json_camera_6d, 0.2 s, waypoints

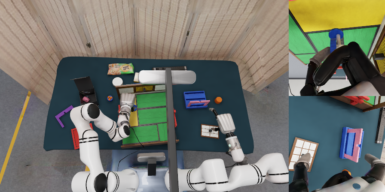R 399 138 1097, -29 -9 95, -17 -97 -15, 103, tips 13 67 146, 6 162 148, -8 77 94, -25 82 77, -43 75 77. L -68 60 1148, 49 38 79, 3 -91 41, 25, tips 18 95 116, 44 118 141, 34 76 79, 51 74 70, 61 80 51. Camera 1238, 1 -40 -92
{"right": {"position": [0.399, 0.138, 1.097], "rotation": [-0.941, 0.206, -0.267, -0.171, -0.974, -0.148], "gripper": 0.103, "thumb": [0.013, 0.067, 0.146], "index": [0.006, 0.162, 0.148], "middle": [-0.008, 0.077, 0.094], "ring": [-0.025, 0.082, 0.077], "little": [-0.043, 0.075, 0.077]}, "left": {"position": [-0.068, 0.060, 1.148], "rotation": [-0.874, 0.175, 0.454, 0.033, -0.910, 0.414], "gripper": 0.025, "thumb": [0.018, 0.095, 0.116], "index": [0.044, 0.118, 0.141], "middle": [0.034, 0.076, 0.079], "ring": [0.051, 0.074, 0.070], "little": [0.061, 0.080, 0.051]}}

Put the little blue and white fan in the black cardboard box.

{"right": {"position": [0.399, 0.138, 1.097], "rotation": [-0.941, 0.206, -0.267, -0.171, -0.974, -0.148], "gripper": 0.103, "thumb": [0.013, 0.067, 0.146], "index": [0.006, 0.162, 0.148], "middle": [-0.008, 0.077, 0.094], "ring": [-0.025, 0.082, 0.077], "little": [-0.043, 0.075, 0.077]}, "left": {"position": [-0.126, 0.039, 1.149], "rotation": [-0.851, 0.344, 0.398, -0.167, -0.894, 0.415], "gripper": 0.000, "thumb": [0.018, 0.095, 0.116], "index": [0.044, 0.118, 0.141], "middle": [0.034, 0.076, 0.079], "ring": [0.051, 0.074, 0.070], "little": [0.061, 0.080, 0.051]}}
